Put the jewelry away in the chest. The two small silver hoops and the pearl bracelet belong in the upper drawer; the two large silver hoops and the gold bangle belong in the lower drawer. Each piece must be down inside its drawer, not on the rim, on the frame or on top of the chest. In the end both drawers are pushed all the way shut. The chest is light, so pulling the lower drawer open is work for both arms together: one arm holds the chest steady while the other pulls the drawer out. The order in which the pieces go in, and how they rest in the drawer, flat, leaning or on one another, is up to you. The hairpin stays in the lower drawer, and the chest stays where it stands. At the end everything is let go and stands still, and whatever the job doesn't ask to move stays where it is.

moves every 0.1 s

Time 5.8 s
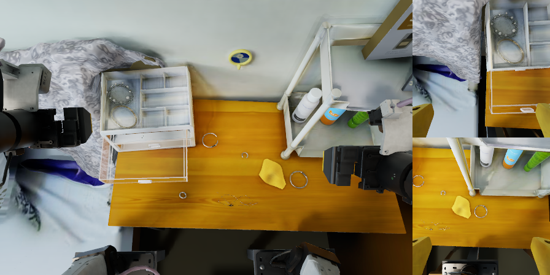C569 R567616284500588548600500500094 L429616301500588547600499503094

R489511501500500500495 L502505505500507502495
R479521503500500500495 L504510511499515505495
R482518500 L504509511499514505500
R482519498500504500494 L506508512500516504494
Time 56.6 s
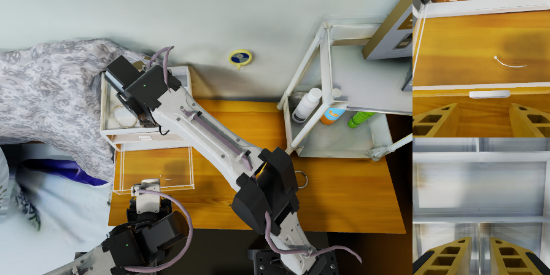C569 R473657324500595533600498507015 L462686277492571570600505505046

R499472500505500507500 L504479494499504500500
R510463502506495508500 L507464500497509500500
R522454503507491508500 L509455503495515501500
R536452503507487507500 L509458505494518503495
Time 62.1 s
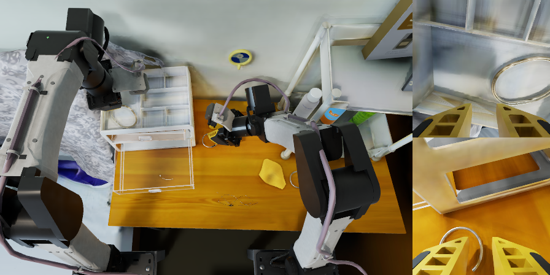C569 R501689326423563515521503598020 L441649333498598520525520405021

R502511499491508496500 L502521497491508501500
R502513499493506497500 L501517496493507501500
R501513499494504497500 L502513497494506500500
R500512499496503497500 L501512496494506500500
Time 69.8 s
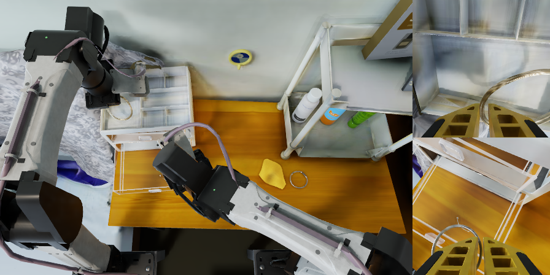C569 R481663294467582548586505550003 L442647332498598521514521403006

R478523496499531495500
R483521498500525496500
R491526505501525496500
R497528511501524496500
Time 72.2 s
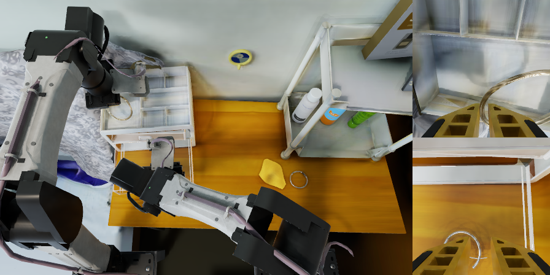C569 R472682297498585553600499506018 L442647332498598521514521403006

R501502499
R501503499
R501502499
R501502499
R501502499
hold
R501502499
R501502499
R501502499
R501496499 L506492492502494497500
R501491499 L511484483505487494500
R501482499 L515478475507481491500
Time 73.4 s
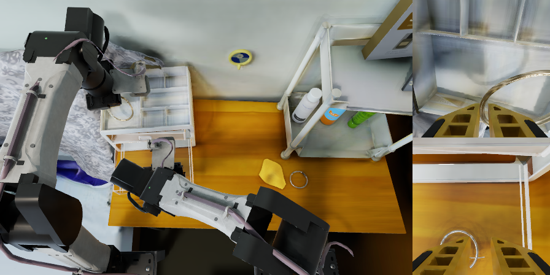C569 R474682296500586552600496506018 L443646331499598522520522404006

R500473500 L519473468508478489500
R505461501502498504500 L519479469509476488500
R512452500503497505500 L518490469508476488500
R511455500503497506500 L513499476504481491500
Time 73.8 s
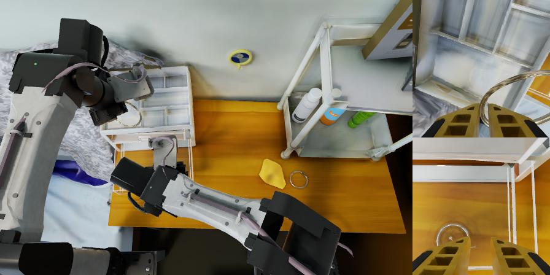C569 R476677295501586551600495506018 L448640323504595532538528412006

R522464499503497504500 L510505478502483491500
R534476497502496501500 L509509480503483492500
R542477497502496500500 L510512477503483492500
R543482500502496501500 L511511476504482491500
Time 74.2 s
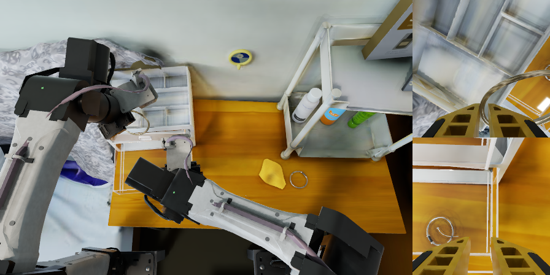C569 R485668294498584554599497510018 L452642317506593536554527421006

R543491500502495502500 L509512476504482491500
R545502499502495501500 L508514475504482492500
R545506497501494500500 L508515475504482492500
R544507497501494500500 L507515476504481492500
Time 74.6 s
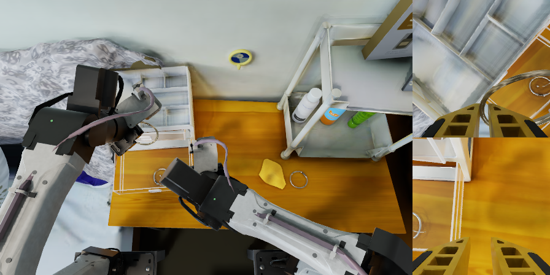C569 R500670293495583556599498512018 L456646311509590542567525430006

R543507498502494500500 L505516477504480493500
R543508498502494500500 L504516477504480493500
R542509497501493500500 L503517477503480493500
R541509496501493500500 L502517478504480493500
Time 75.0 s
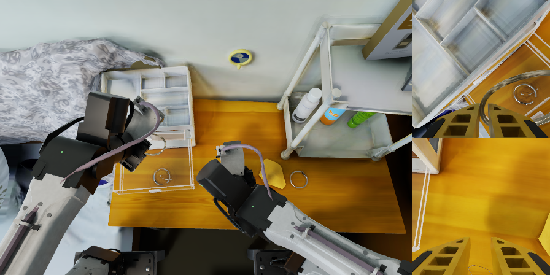C569 R515674292494582557599498514018 L459650305510588547579522442006

R540510496501492500500 L502518481504480494500
R539510496502492500500 L500520482504479494500
R538511495502491500500 L499520483504479494500
R537512495501490500505 L497523485504479493500
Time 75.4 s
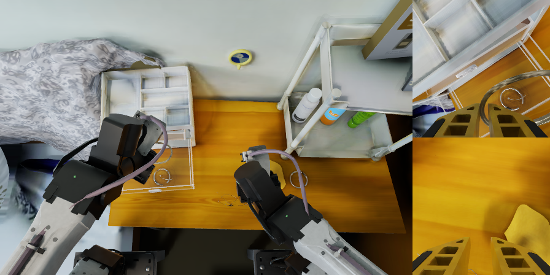C569 R530678291493580559599498515019 L462655300509585552588518455006

R536513495501489500505 L496524488505479493500
R533512495501489500500 L495526489504479494500
R531512494502487500500 L494532492504477493500
R529511495502487501500 L493537496505476492500
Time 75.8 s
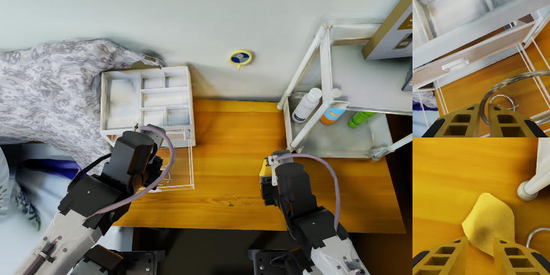C569 R543682290494580559599497515022 L464661299508582557594512469006

R517508495502487501500 L490532495504479494500
R511507496503486501500 L489531496503481495500
R510505497504487502500 L489530499504482496500
R510504497503489502500 L489529498502484497500
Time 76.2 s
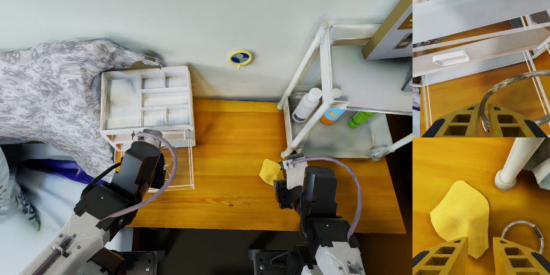C569 R552686289492580559598497518022 L464669300506578563599505485006

R506503498503489502500 L488529495500485498500
R504502499503489502500 L489524496501487498500
R503503498503491502500 L490522496502489499500
R501503498503492502500 L490520495501490500500
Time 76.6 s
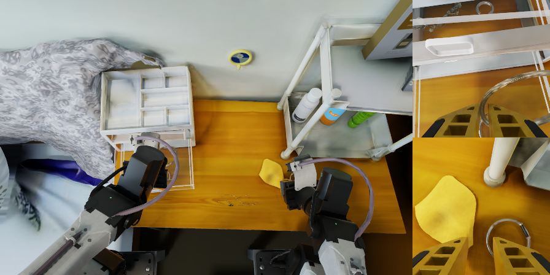C569 R557687289489580559597497523022 L463676301503577564600500496006

R499502498503493502500 L490519495500491501500
R500501499503494502500 L490517495500492501500
R501501500502494502500 L490517495500494501500
R501502500502495502500 L491517494500494501500
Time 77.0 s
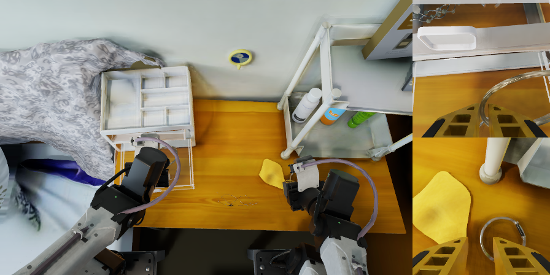C569 R559688289487579559597497525022 L463679302501576565600499500006

R499500501503495502500 L491515494500495502500
R497498501503496502500 L490512493500495502515
R496497500503496502500 L490509493500496502515
R496498500502497502500 L491508493500496502509
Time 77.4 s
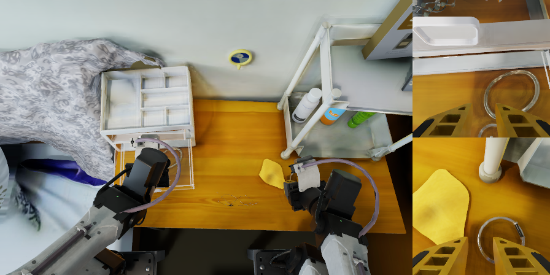C569 R560689289486579559596497527022 L463680302501576565600498501020

R496498500502497502500 L491507493500497502500
R496498500502497502500 L491507493500497502500
R497498500502498502500 L493505495500497502500
R497499499 L496500498
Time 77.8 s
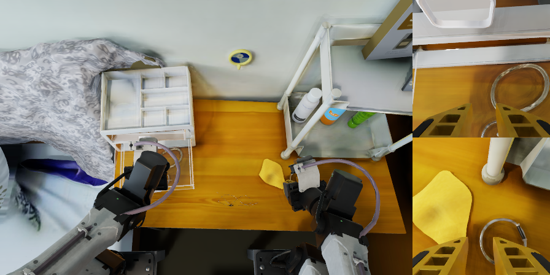C569 R559689289484578560596498528022 L461682300498577564600500503021

R498499499 L498498500
hold
hold
hold
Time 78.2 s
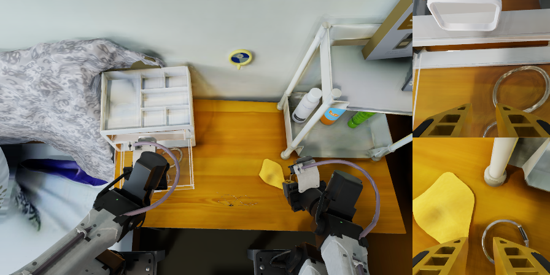C569 R558688289483577561596498529022 L461682300497576565600500504021

hold
R502501500501497499500 L501495499
R504501500502493498500 L500490499
R504502501504489497500 L501482499
R503502502505487496500 L502474502
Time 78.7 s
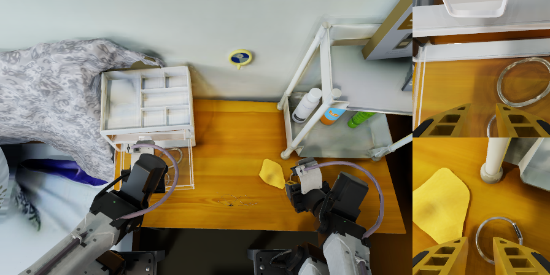C569 R560689289482577561594496533022 L459681297495578562600502504021

R499504503503489498500 L501467494503500498500
R496508502500492500500 L499463486503500497500
R496507502499495501500 L500470490504500497500
R498507501498497501500 L495477489502499497495
